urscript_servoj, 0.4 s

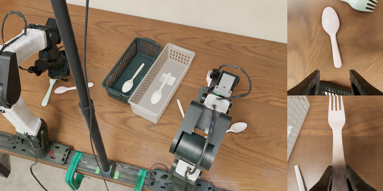R joints -12 81 36 -7 -15 -8, 342 -282 81, 64 12 -76, 6 -99 -11, 18. L joints 3 87 60 -56 6 -106, 278 256 102, 12 -8 -99, 93 35 9, 42. Camera -278 -197 977, 52 14 -84, 26 -97 0
servoj([-0.2071, 1.4092, 0.6296, -0.1232, -0.2651, -0.1482]) # right
rq_move(204) # right
servoj([0.0570, 1.5142, 1.0389, -0.9819, 0.0994, -1.8487]) # left
rq_move(138) # left

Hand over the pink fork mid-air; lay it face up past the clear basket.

servoj([-0.2038, 1.5135, 0.5341, 0.0435, -0.1657, -0.1661]) # right
rq_move(255) # right
servoj([0.0573, 1.6070, 1.0788, -1.0099, 0.0221, -1.9665]) # left
rq_move(139) # left
